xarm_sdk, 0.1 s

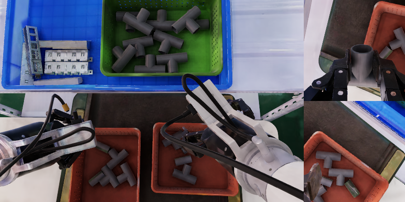R 570 -53 360, 43 21 -88, 62 -77 12, 87. L 531 211 328, 35 -22 -91, -91 -29 -28, 23. Camera 455 18 896, 26 8 -96, 6 -100 -6
right.set_servo_cartesian([570.4, -53.2, 360.2, 172.0, -27.8, 42.6])
right.set_gripper_position(788)
left.set_servo_cartesian([531.0, 211.2, 327.6, -162.8, -17.6, -77.7])
left.set_gripper_position(204)

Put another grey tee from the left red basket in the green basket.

right.set_servo_cartesian([562.3, -57.3, 335.8, 173.6, -26.4, 41.0])
right.set_gripper_position(793)
left.set_servo_cartesian([543.3, 205.2, 355.0, -161.5, -20.7, -74.6])
left.set_gripper_position(0)
